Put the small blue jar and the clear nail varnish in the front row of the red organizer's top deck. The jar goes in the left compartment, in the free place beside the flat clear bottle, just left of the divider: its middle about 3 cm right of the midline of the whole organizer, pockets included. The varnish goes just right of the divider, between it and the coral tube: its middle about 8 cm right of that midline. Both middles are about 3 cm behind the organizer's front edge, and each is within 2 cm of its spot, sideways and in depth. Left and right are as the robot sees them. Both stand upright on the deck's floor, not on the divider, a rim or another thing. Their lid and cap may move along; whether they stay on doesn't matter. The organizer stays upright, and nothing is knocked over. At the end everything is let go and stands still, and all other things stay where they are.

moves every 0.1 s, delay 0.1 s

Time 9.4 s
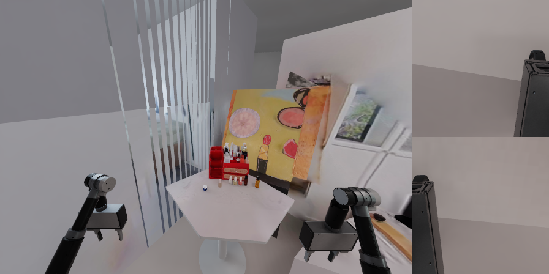C520 R608654334501600500600499499082e618650283 L398656354499600497600501501082e392645295 E500519

B520503517
B519503517
B519502517
B519502517
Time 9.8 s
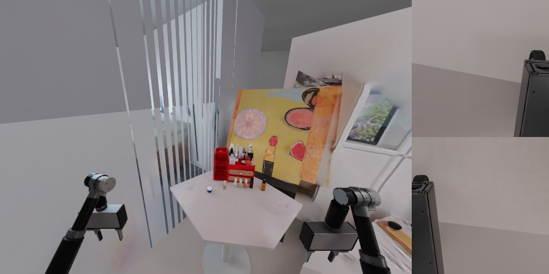C520 R608654334501600500600499499082e619650283 L398656354499600497600501501082e392645295 E500519

B520502516
B520502516
B520503517
B520503517
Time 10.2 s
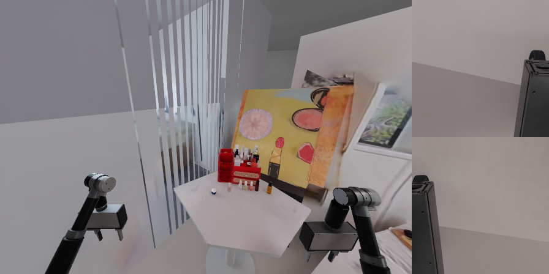C520 R608654334501600500600499499082e618650283 L398656354499600497600501501082e392645295 E500519

B520503517
B520503517
B519502517
B519502517
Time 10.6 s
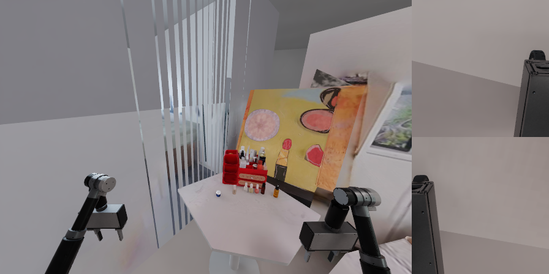C520 R608654334501600500600499499082e618650283 L398656354499600497600501501082e392645295 E500519

B519502517
B520503517
B520503517
B520503517
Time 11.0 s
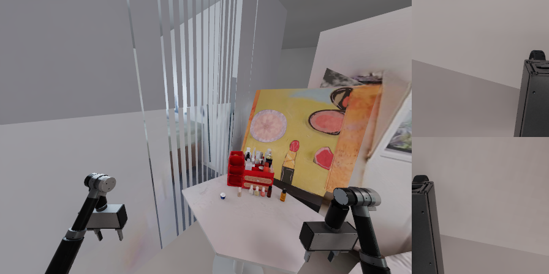C520 R608654334501600500600499499082e618650283 L398656354499600497600501501082e392645295 E500519

B520502517
B520502517
B520502517
B520502517
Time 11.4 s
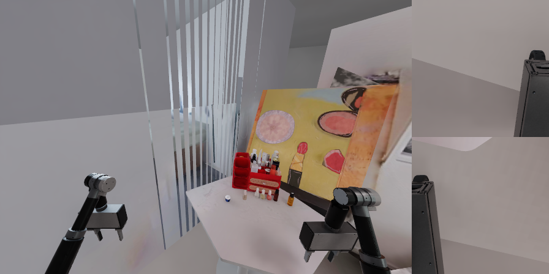C520 R608654334501600500600499499082e618650283 L398656354499600497600501501082e392645295 E500519

B519503517
B519503517
B519503517
B520502517
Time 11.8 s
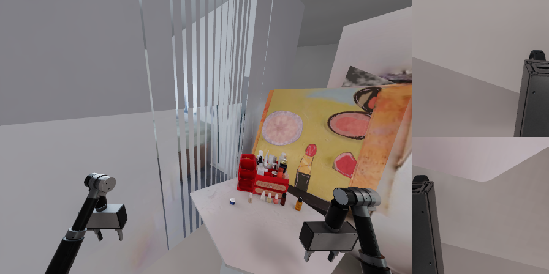C520 R608654334501600500600499499082e619650283 L398656354499600497600501501082e392645295 E500519

B520502517
B520502517
B520502517
B520502517
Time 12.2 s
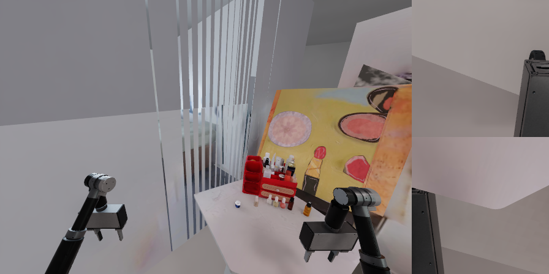C520 R608654334501600500600499499082e618650283 L398656354499600497600501501082e392645295 E500519

B520502517
B519502517
B519502517
B519502517
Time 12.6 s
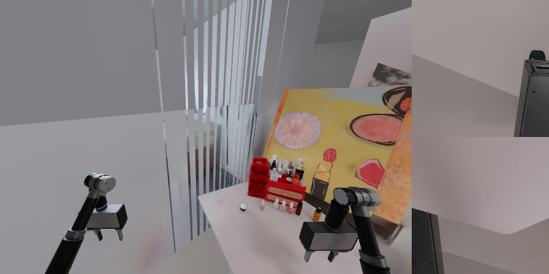C520 R608654334501600500600499499082e618650283 L398656354499600497600501501082e392645295 E500519

B520503516
B520503516
B520503517
B520502517
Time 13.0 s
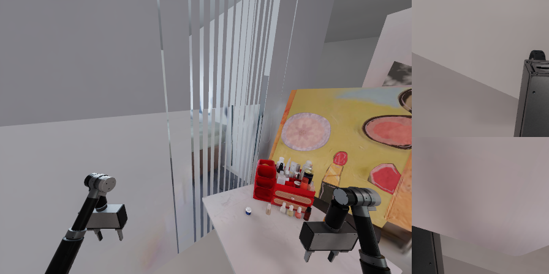C520 R608654334501600500600499499082e618650283 L398656354499600497600501501082e392645295 E500519

B520502517
B520502517
B520502517
B520502517
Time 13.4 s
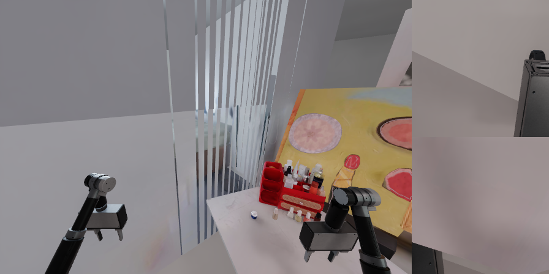C520 R608654334501600500600499499082e618650283 L398656354499600497600501501082e392645295 E500519

B519502517
B519502517
B519502517
B520502517
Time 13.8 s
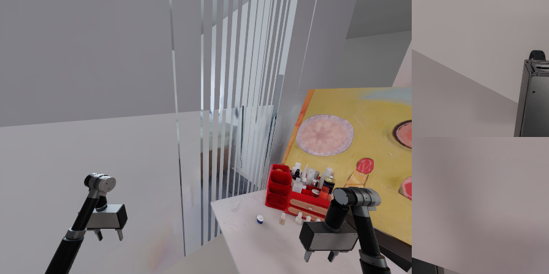C520 R608654334501600500600499499082e618650283 L398656354499600497600501501082e392645295 E500519

B520502517
B515502512
B510501508
B505500504
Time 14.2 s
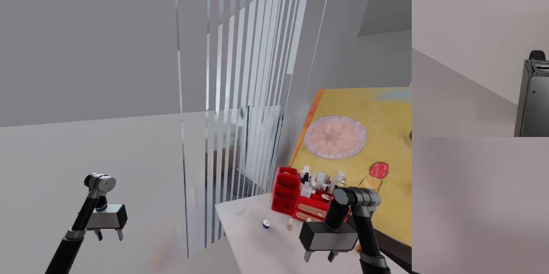C520 R608654334501600500600499499082e619650282 L398656354499600497600501501082e393645295 E500519

hold
hold
hold
E299609
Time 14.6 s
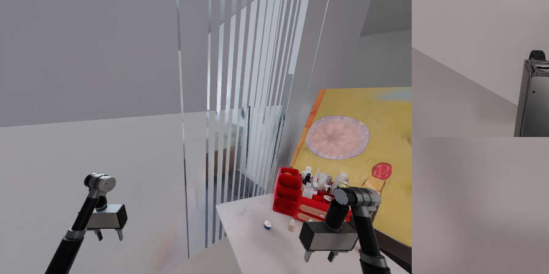C520 R608654334501600500600499499082e618650283 L398656354499600497600501501082e392645295 E496522

E299609
E345563
E415515
E478501
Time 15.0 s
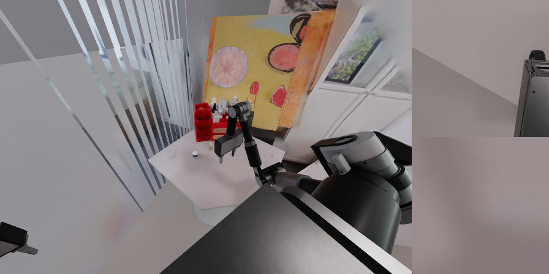C542 R525648374500600501580499560082e565644340 L347649261501600498579501562082e379639211 E464541

hold
hold
R493501505502501501474
R486502509503501502474
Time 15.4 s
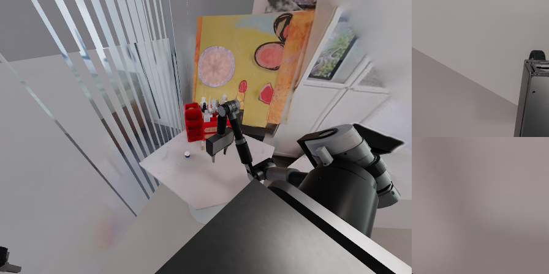C542 R519648376499600502578499563064e560644342 L346649255501600498576501565082e380639206 E460541

R473504516506502505493
R461505524509504507500
R453506528511504508500
R446507533513504510500
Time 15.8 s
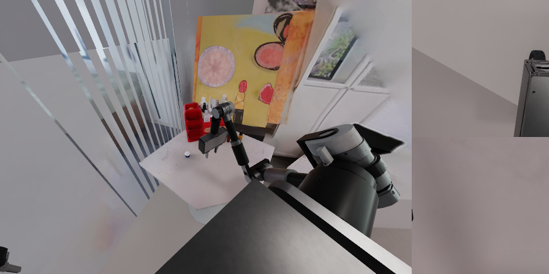C542 R506650385492599513580499560058e556644340 L346649255501600498576501565082e380639206 E460541

R445508533513504510500
R445508532512505509500
R451507528511504508500
R457507524510503507500
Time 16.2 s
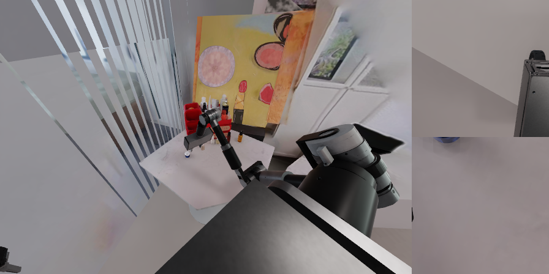C542 R482654400479592533585500553058e550645336 L346649255501600498576501565082e380639206 E460541

R469505517507502505500
R482503509503501503500
R492501505
hold
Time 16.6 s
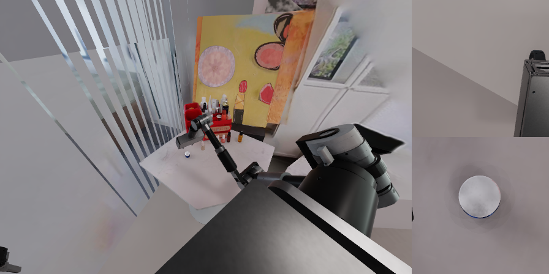C542 R471655407474587542586501551058e547645334 L346649255501600498576501565082e380639206 E460541

hold
hold
R499507501
R497514503
R497524505
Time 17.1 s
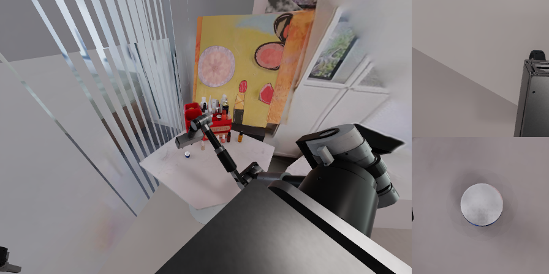C542 R470657408474586543586501551058e547645333 L346649255501600498576501565082e380639206 E460541

R496532506
R498530504
R499525503
R499521502
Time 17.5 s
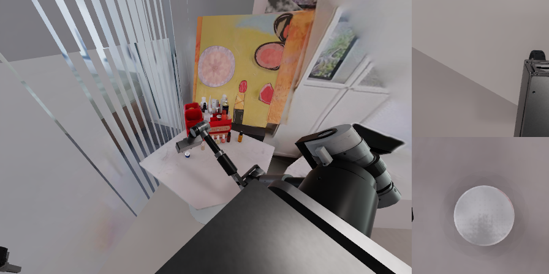C542 R468669410473586543586501551058e549647331 L346649255501600498576501565082e380639206 E460541

R499517501
R500509501
R501502500
hold
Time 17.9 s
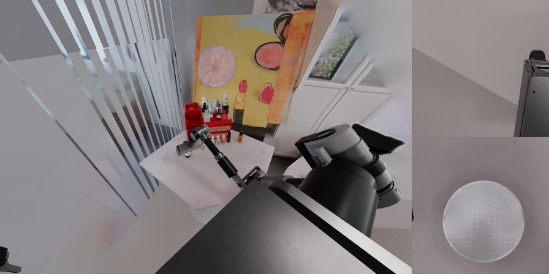C542 R468675411474587542586501551058e551648329 L346649255501600498576501565082e380639206 E460541

hold
R500500500500500500460
R500500500500500500460
R500499500500500500469
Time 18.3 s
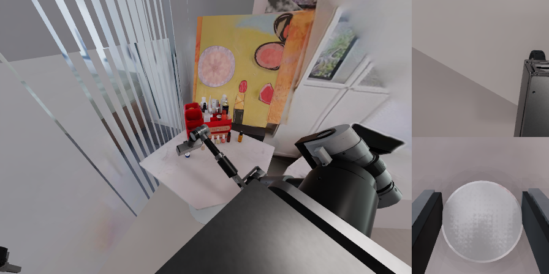C542 R468675411474587542586501551032e551648329 L346649255501600498576501565082e380639206 E460541

R500499500500500500470
R500500500500500500470
R500500500500500500470
R500492500
R500484500
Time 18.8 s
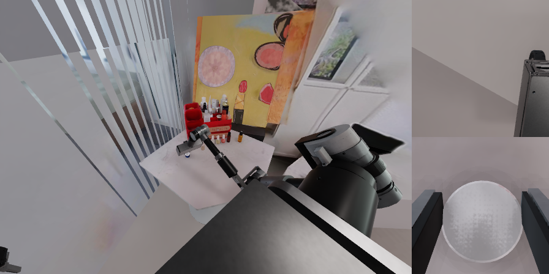C542 R468675410474587542586501551031e550648330 L346649255501600498576501565082e380639206 E460541

R500469500
R499456501
R505449506501502500490
R513446509501503500490
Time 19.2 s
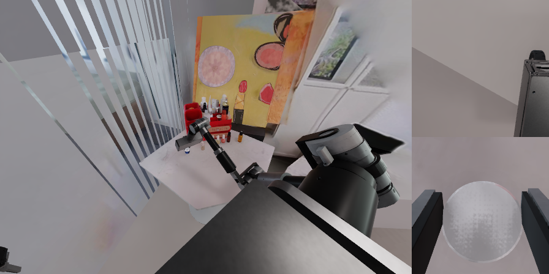C542 R469661410475587542587501550031e547645334 L346649255501600498576501565082e380639206 E460541

R526450518501505501490
R539456525501508501490
R547463528501509500490
R550466530500509500490
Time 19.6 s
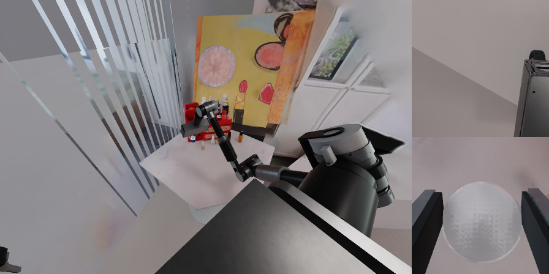C542 R482641418479587545591501542031e546639344 L346649255501600498576501565082e380639206 E460541

R550468531500510501490
R551468531501510501490
R551468530501509500490
R551468530500510500490
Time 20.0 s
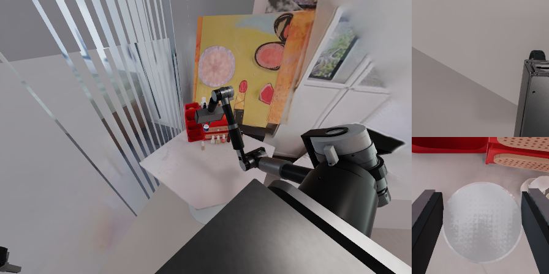C542 R504628430485587547596501529031e552633355 L346649255501600498576501565082e380639206 E460541

R540472537500508500490
R527475544501506500490
R510483547500504500490
R496490548
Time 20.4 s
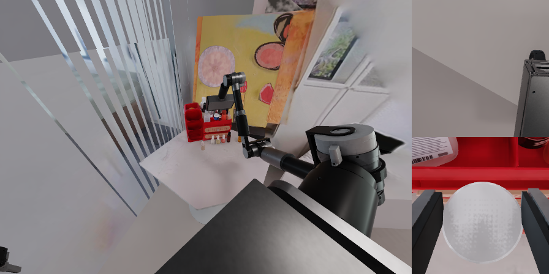C542 R519617447490587549598501518031e556624366 L346649255501600498576501565082e380639206 E460541

R495507534
R497522520
R498523510
R499519503
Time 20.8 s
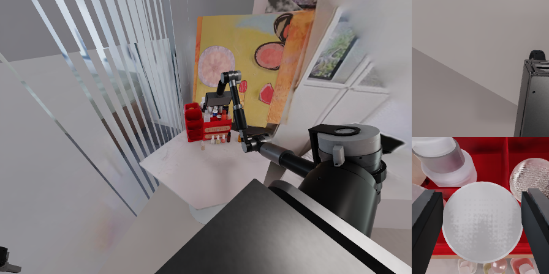C542 R518621461491586549598501517031e555619369 L346649255501600498576501565082e380639206 E460541

R500510501
R501503500
hold
hold
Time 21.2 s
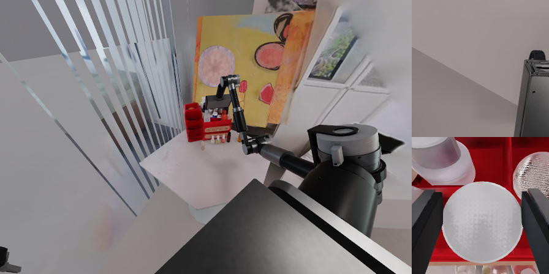C542 R517625461491587549598500518031e555621368 L346649255501600498576501565082e380639206 E460541

R497506500
R495512501
R497516500
R499518500
R500518500
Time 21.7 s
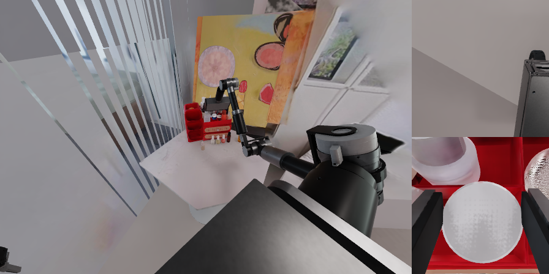C542 R516630462491586549598501518031e556623366 L346649255501600498576501565082e380639206 E460541

R500517499
R500509499
R500502499
hold
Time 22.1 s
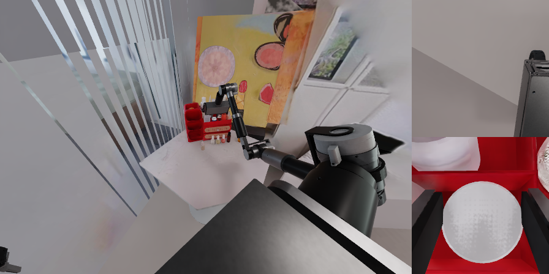C542 R516636461491587549598500518031e557626364 L346649255501600498576501565082e380639206 E460541

hold
R500499500500500500514
R500499500500500500507
hold
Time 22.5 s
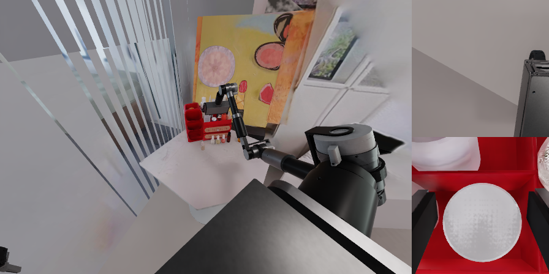C542 R516636461491587549598501518039e557626364 L346649255501600498576501565082e380639206 E460541

hold
hold
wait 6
R501494496
R501489491
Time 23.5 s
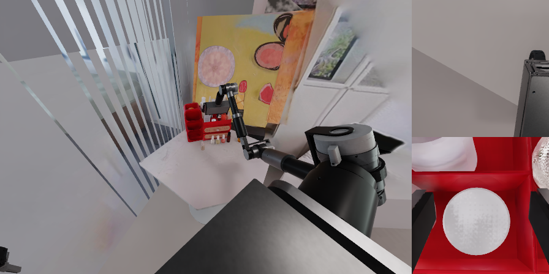C542 R517635461491587549598501517039e557626364 L346649255501600498576501565082e380639206 E460541

R503486482
R504484473
R503486462
R502490452
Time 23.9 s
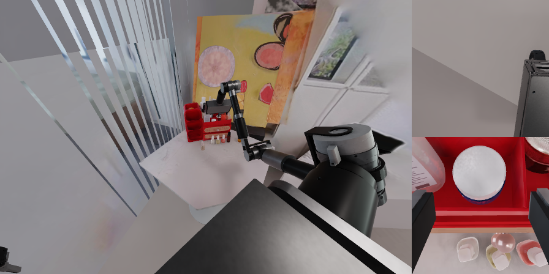C542 R518629451491587549598501517039e557628362 L346649255501600498576501565082e380639206 E460541

R488508454
R474525460
R466533465500500500507
R464536470500501500507
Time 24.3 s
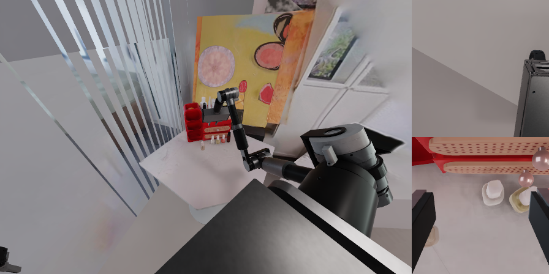C542 R510634433491586549599501517041e556636352 L346649255501600498576501565082e380639206 E460541

R468534473
R472529477
R481520484
R487513489
